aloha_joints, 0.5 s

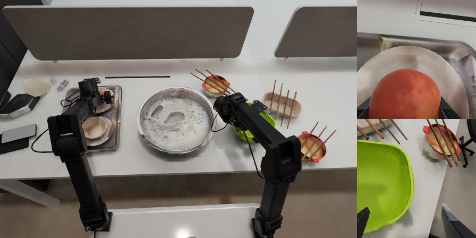R joints 23 111 94 -86 47 84, 350 -291 154, 12 -74 -66, -84 -44 33, 87. L joints 13 124 87 -7 0 0, 557 436 51, 69 17 -71, 23 -97 0, 69. Camera -97 24 915, 54 1 -84, 4 -100 2
[0.223, 2.159, 1.515, -0.114, -0.005, 0.008, 0.78, 0.400, 1.946, 1.641, -1.497, 0.812, 1.460, 1.00]

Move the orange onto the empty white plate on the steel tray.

[0.222, 2.084, 1.492, -0.166, -0.006, 0.007, 1.00, 0.293, 1.980, 1.573, -1.417, 0.799, 1.493, 0.50]
